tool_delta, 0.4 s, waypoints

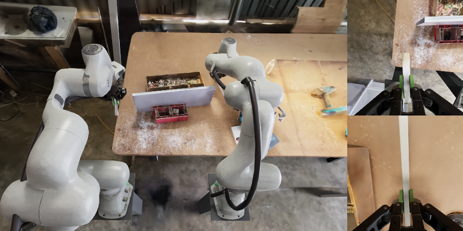R 314 1165 882, 0 100 0, 95 0 30, 13. L -264 884 533, 0 100 0, 99 0 15, 13. Camera 1229, 1 89 46, 100 -2 0

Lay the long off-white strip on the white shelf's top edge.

R522432381500500442487 L500500500500500500487
